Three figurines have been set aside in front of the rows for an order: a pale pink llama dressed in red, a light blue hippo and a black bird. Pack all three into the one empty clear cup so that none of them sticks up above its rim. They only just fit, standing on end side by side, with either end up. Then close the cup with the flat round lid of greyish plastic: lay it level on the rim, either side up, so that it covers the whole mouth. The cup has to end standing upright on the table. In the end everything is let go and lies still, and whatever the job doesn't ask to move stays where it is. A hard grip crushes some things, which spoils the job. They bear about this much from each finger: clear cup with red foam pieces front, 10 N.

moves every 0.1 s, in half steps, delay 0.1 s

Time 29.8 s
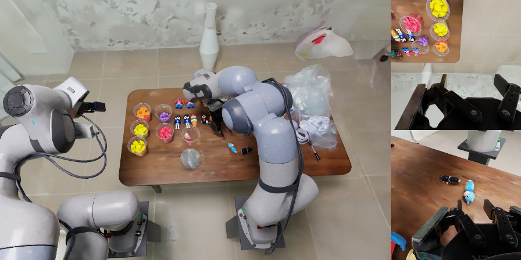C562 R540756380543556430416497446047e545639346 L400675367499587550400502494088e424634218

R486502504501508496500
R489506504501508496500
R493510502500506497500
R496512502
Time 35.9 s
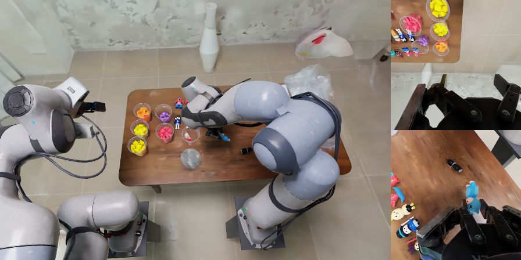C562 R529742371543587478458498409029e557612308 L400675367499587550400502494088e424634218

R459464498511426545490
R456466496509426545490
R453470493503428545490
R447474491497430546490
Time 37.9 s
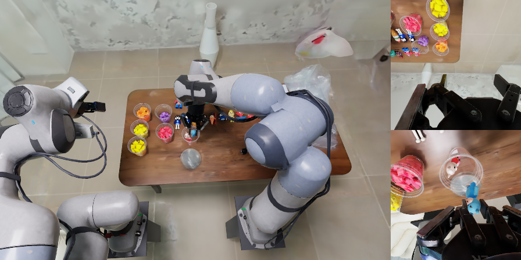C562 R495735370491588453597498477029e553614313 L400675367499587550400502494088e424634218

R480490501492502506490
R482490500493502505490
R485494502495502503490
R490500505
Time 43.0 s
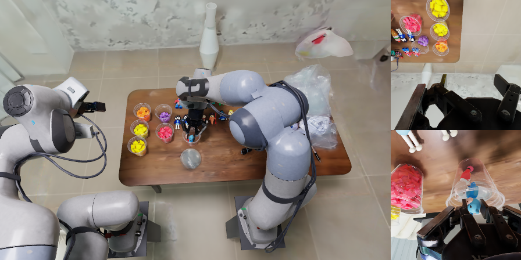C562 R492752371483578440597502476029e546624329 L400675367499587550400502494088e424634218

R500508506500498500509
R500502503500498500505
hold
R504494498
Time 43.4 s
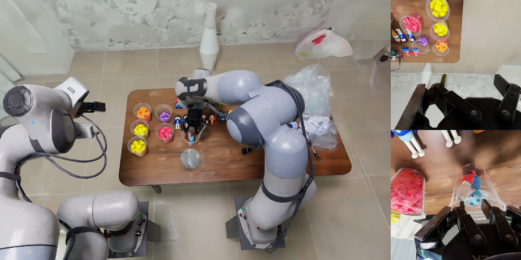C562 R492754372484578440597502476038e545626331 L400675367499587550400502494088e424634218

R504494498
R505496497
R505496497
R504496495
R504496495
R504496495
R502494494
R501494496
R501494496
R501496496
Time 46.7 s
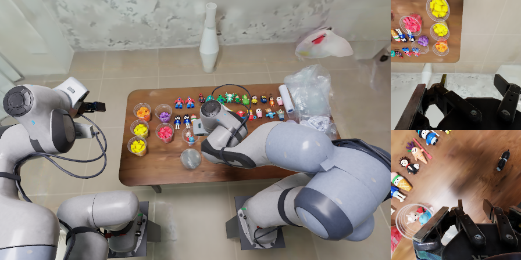C562 R527740363521597515570496429045e571608276 L400675367499587550400502494088e424634218

R585544482550546446500
R584552480545544443500e416500586
R571564480537544442500e422502677
R548570481527538452500
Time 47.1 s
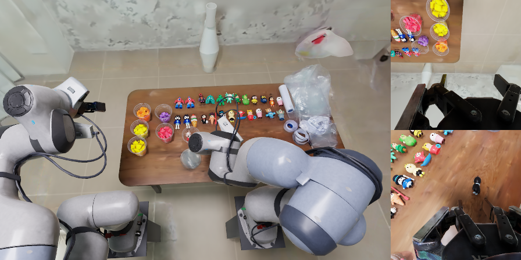C562 R546745359557575533551499414045e562609275 L400675367499587550400502494088e424634218

R523576483516536464500
R491566492505526483500
R474554499498518496500
R468538504495512503500
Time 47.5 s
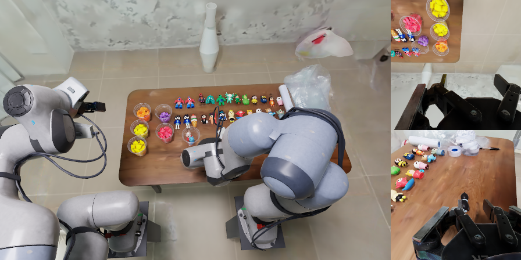C562 R556751356576556532539500408045e555610299 L400675367499587550400502494088e424634218

R472518507499508504500
R476508509502504504500
R481506507502504504500
R483508504
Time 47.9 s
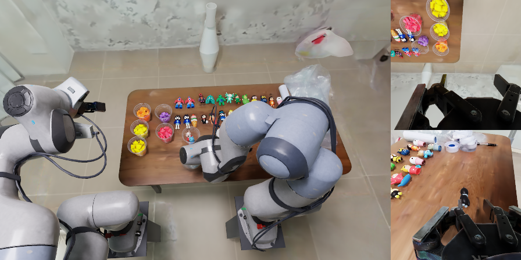C562 R554754356577557529536499407045e555612308 L400675367499587550400502494088e424634218

R487508499
R493508496
R497508495
R497504495
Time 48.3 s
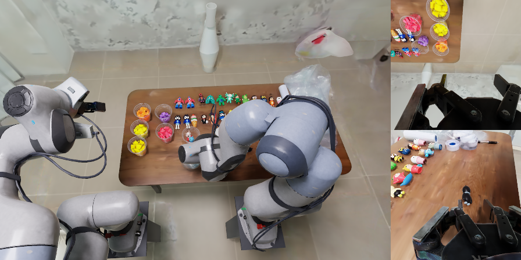C562 R552755357577558528535499406045e555612309 L400675367499587550400502494088e424634218

R497502497
hold
hold
hold
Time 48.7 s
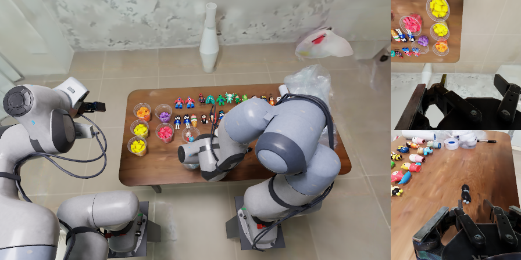C562 R552755356577558527535499406045e555613311 L400675367499587550400502494088e424634218

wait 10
R512512508
R521528513
R537546519
R548566518500502500500
R550572510
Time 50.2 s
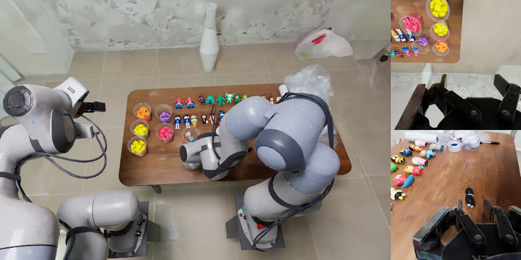C562 R555756360577556530535501406045e555614313 L400675367499587550400502494088e424634218

R548570503495504503500
R538560499493502505500
R528548501495502506500
R516536500496502505500
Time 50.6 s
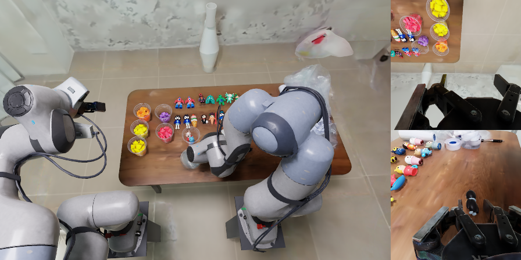C562 R562763362578555529534500406045e556617322 L400675367499587550400502494088e424634218

R505530497498500506500
R498526496498500506500
R497526495498500506500
R497526495495500506500
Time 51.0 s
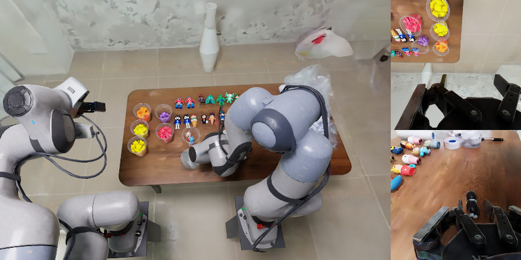C562 R564765362578555529534501406045e557618325 L400675367499587550400502494088e424634218

R497526495495500506500
R498524496496500505500
R498524496496502505500
R498524496496502505500
R498522496496502505500
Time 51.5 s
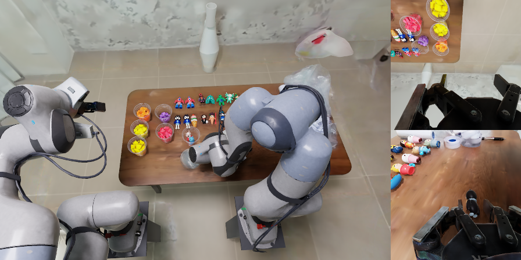C562 R564766362578555529535500406045e557619326 L400675367499587550400502494088e424634218

R498520496496502505500
R498516496
R498508499499500504460
R497502500500500503460
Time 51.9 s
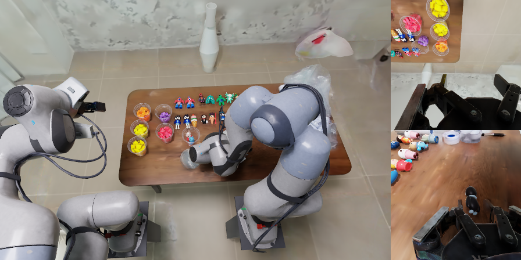C562 R564769362577557527534499406044e557620328 L400675367499587550400502494088e424634218

R497496500502498501460
R496490499502498501469
R496490499502498501470
R496490499502498501470
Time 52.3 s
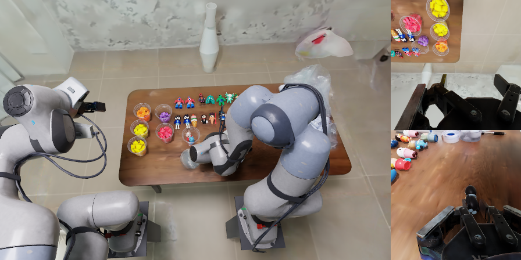C562 R564769362577557527534499406030e558620328 L400675367499587550400502494088e424634218

R497490497
R496490499
R497490497
R500490497
R503490497
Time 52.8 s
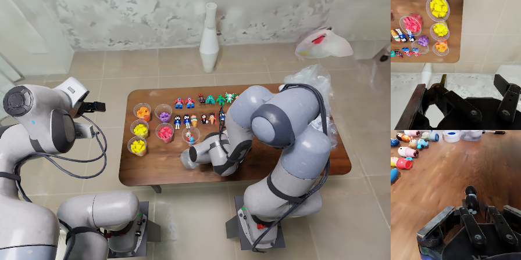C562 R563769362577558528534500406030e558620328 L400675367499587550400502494088e424634218

R508490497
R508492497
R508494497
R504496498
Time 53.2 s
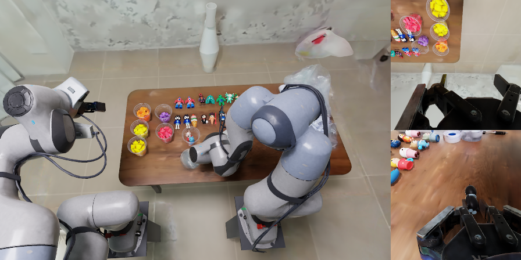C562 R563768362576558529535500406030e558619327 L400675367499587550400502494088e424634218

hold
hold
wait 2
R493474499497502503490
R487444502495502506490
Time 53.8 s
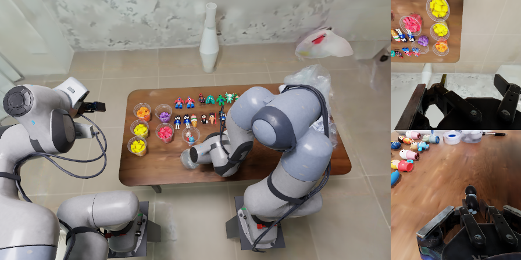C562 R564768361577558528534501406030e558618325 L400675367499587550400502494088e424634218

R475408510494508513490
R470378519494512519490
R462374525498530527490
R456384528499546531490
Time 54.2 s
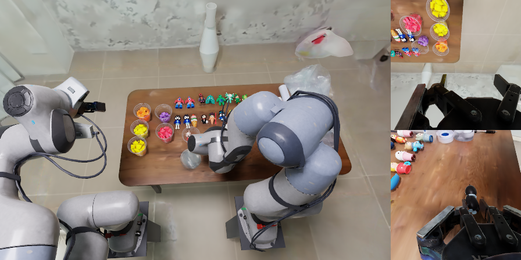C562 R559758360574566517524497403030e558613311 L400675367499587550400502494088e424634218

R452410527501560535490
R445436529500568537490
R444456528498574538490
R446466525497576537490
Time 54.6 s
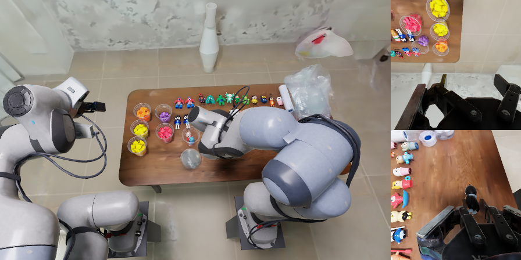C562 R551744363562579498493503400030e558609292 L400675367499587550400502494088e424634218

R445468523500578537490
R445466521502578534490
R442466518508580531490
R443464516512582529490
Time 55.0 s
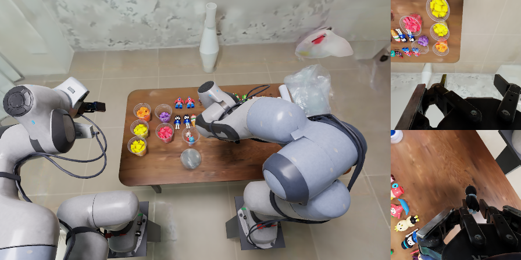C562 R542739367538590480454500411030e560608292 L400675367499587550400502494088e424634218

R441464515517582526490
R442464518521582524490
R444468518525582520490
R447474515525582517490
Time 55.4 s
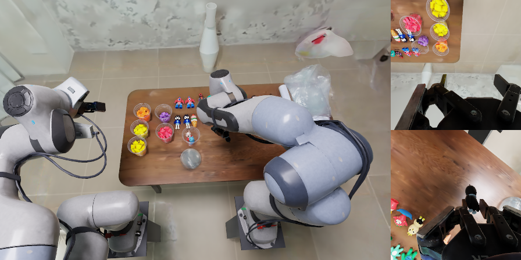C562 R532735370514597478421498439030e560608288 L400675367499587550400502494088e424634218

R450480512528582514490
R450484509529582509490
R445488508529582507490
R441490504529582504490
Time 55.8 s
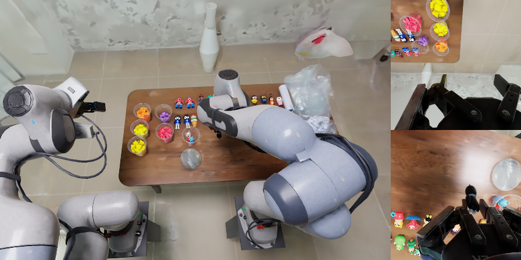C562 R524731375499600492403497478030e558609280 L400675367499587550400502494088e424634218

R438492504530582499490
R439494505531582498490
R440496508529582494490
R444498512528584493490e458514479
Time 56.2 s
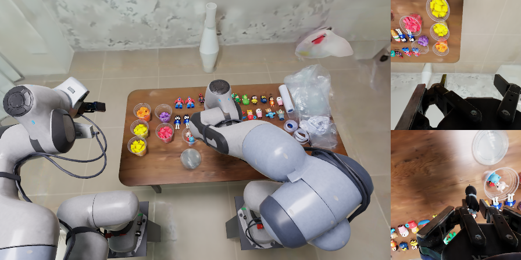C562 R514730377499599511402497520030e554611272 L400675367499587550400502494088e424634218

R447498518526582488490e446516495
R445498523524582484490
R439494527523580483490
R437492530520580480490
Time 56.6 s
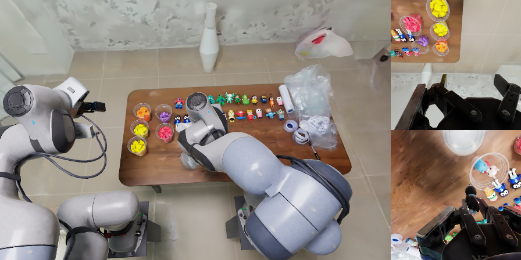C562 R507732378512596524420495560030e546614269 L400675367499587550400502494088e424634218

R444486528516570479490
R451480529513560479490
R465472525509538487490
R477466520508520491490
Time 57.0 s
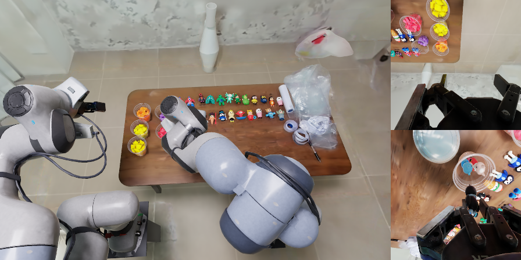C562 R500735380530593524446496584030e533618272 L400675367499587550400502494088e424634218

R484464515504510495490
R485466508
R483468507
R482468508
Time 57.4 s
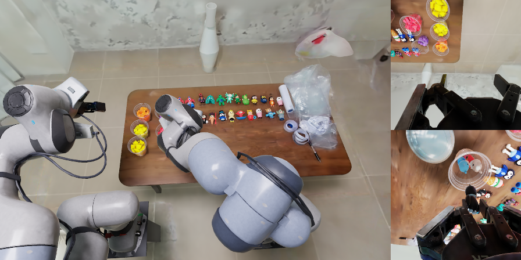C562 R500735381533591523451496587030e530620272 L400675367499587550400502494088e424634218

R483472507
R489480506
R496490502
hold
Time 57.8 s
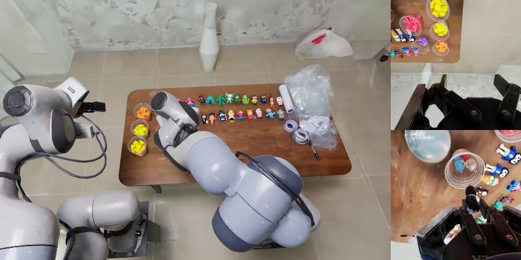C562 R498731382534591524451495587030e530620272 L400675367499587550400502494088e424634218

R501504496
R500506494
R498506496
R498506496
R498506496
R498506496
R498506496
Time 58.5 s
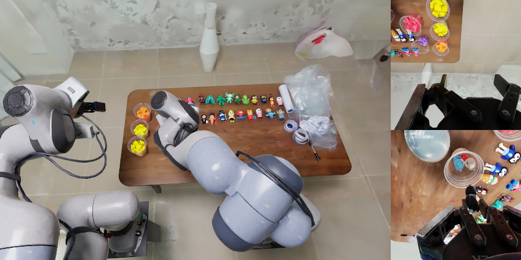C562 R498730383534591524451495587030e530620273 L400675367499587550400502494088e424634218

R500504497
R500504497
hold
hold
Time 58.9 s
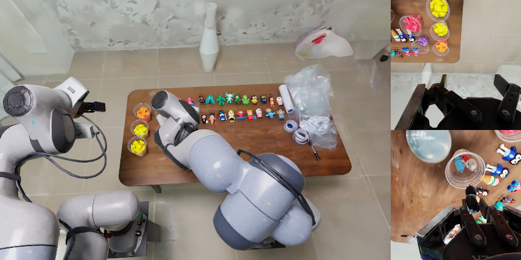C562 R498731382534591523452496587030e531619273 L400675367499587550400502494088e424634218

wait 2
R497506497502498494490
R497512495499498489490
R495526490498500485490
R497536492497502482490
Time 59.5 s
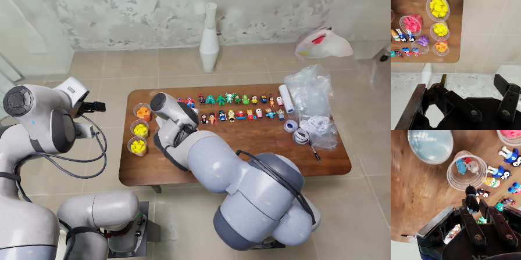C562 R497733380535591523450497587030e530620274 L400675367499587550400502494088e424634218

R499540502499502483490
R504542511502502486490
R507544517504502490490
R505546518505502491490
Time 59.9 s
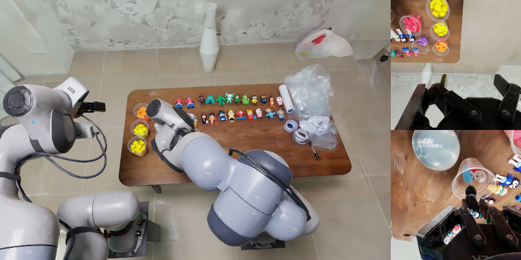C562 R496740377539590520450502587030e526622276 L400675367499587550400502494088e424634218

R501550520505502494490
R504562511504502495490
R506576505
R509588502
